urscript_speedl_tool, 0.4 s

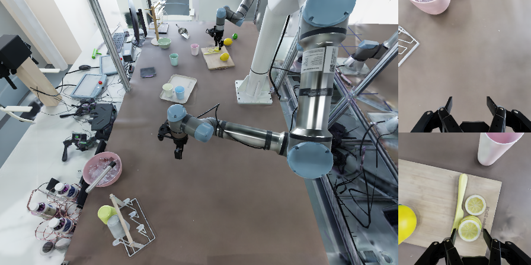R 182 982 1691, 0 100 -1, -42 1 91, 71. L -89 867 491, 0 100 0, 20 0 98, 87. Camera 1028, 0 82 58, 100 0 0

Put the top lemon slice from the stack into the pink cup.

speedl(in_tool([0.001, 0.000, 0.005, 0.00, 0.00, 0.00]), a=5) # right
rq_move(50) # right
speedl(in_tool([0.000, 0.000, 0.000, 0.00, 0.00, 0.00]), a=5) # left
rq_move(0) # left
